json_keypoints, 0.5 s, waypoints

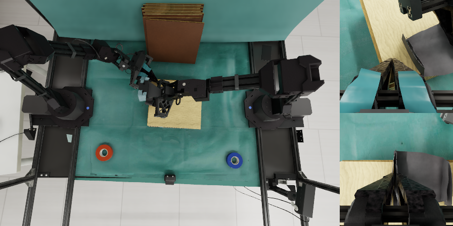R 5 69 89, -4 47 -88, 100 -6 -7, 3. L 113 66 82, -34 -81 -49, -92 39 -1, 0. Camera -162 16 794, 17 -2 -98, 0 -100 2
{"right": {"points": [9.5, 12.5, 194.3, -6.8, 70.0, 89.6, 16.4, 68.7, 87.8]}, "left": {"points": [153.2, 162.2, 141.0, 103.7, 69.4, 82.4, 122.2, 61.6, 82.6]}}

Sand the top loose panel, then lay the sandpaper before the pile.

{"right": {"points": [-90.4, 20.1, 193.5, -108.8, 74.5, 87.7, -88.9, 75.7, 86.7]}, "left": {"points": [150.8, 161.3, 134.7, 101.0, 70.3, 73.5, 119.8, 62.3, 73.5]}}
